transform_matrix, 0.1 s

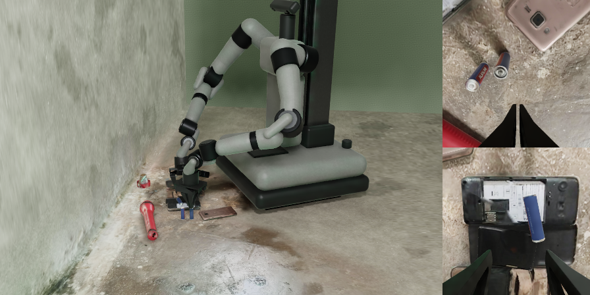R 407 -17 52, 5 31 -95, 98 -19 -1, 50. L 424 169 76, 0 -2 -100, -71 70 -1, 3. Camera 839 1715 882, -30 -89 -34, -95 32 0
right matrix: 0.178 0.983 0.051 0.407 0.934 -0.185 0.306 -0.017 0.310 -0.006 -0.951 0.052; gripper: 0.050
left matrix: -0.704 -0.710 -0.001 0.424 -0.710 0.704 -0.017 0.169 0.013 -0.011 -1.000 0.076; gripper: 0.003

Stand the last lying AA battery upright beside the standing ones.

right matrix: 0.062 0.998 0.025 0.422 0.956 -0.067 0.286 -0.008 0.287 0.006 -0.958 0.059; gripper: 0.032
left matrix: -0.698 -0.716 0.000 0.423 -0.716 0.698 -0.008 0.185 0.006 -0.005 -1.000 0.104; gripper: 0.004
